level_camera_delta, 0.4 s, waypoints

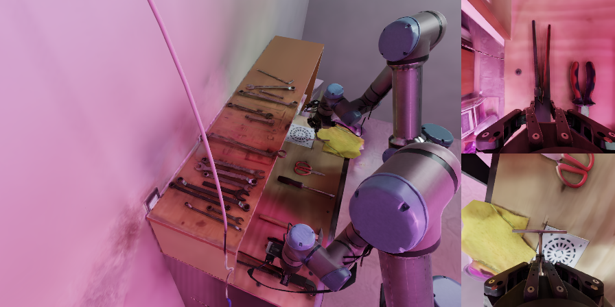R 454 1018 1106, 1 97 26, -100 0 5, 6. L 203 1064 370, 0 100 0, 40 0 92, 38. Camera 1092, 0 74 67, 100 0 0

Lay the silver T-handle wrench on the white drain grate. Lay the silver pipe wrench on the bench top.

R450549520500501500494 L499507499500499500521
